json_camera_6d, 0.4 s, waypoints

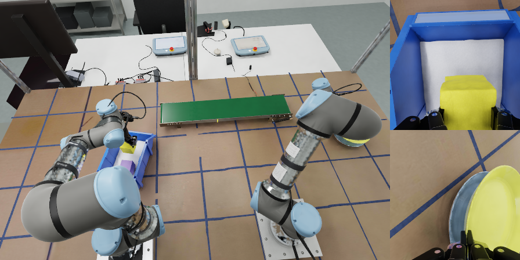R 824 -34 1220, 61 63 48, 66 -7 -74, 4. L -350 79 1090, 2 53 85, 98 13 -11, 52. Camera 1093, -2 -54 -84
{"right": {"position": [0.824, -0.034, 1.220], "rotation": [0.437, -0.770, 0.465, 0.664, -0.073, -0.744], "gripper": 0.004}, "left": {"position": [-0.350, 0.079, 1.090], "rotation": [0.171, -0.837, 0.519, 0.985, 0.135, -0.108], "gripper": 0.052}}

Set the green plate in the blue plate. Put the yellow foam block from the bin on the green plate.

{"right": {"position": [0.824, -0.027, 1.229], "rotation": [0.437, -0.770, 0.465, 0.664, -0.073, -0.744], "gripper": 0.022}, "left": {"position": [-0.256, 0.015, 1.001], "rotation": [0.131, -0.848, 0.514, 0.980, 0.032, -0.198], "gripper": 0.012}}
